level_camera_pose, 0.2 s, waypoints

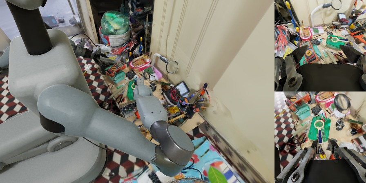R 14 795 621, -5 77 64, 100 0 9, 32. L -211 683 824, 79 59 19, 24 -1 -97, 101. Camera 955, 0 79 62, 100 -1 0
R503699405495577564600500509032 L447671456579559519524499403101

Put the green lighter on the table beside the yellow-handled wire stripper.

R505696397496577564600500506034 L447671456578559518523500403101
